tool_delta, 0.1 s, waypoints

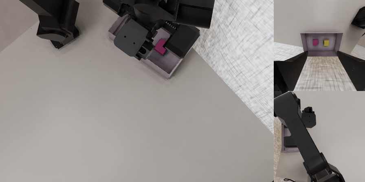R 30 869 271, 4 100 6, -80 0 60, 81. Camera 1002, 0 99 16, 100 0 0

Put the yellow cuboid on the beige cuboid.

R499499495500500501501
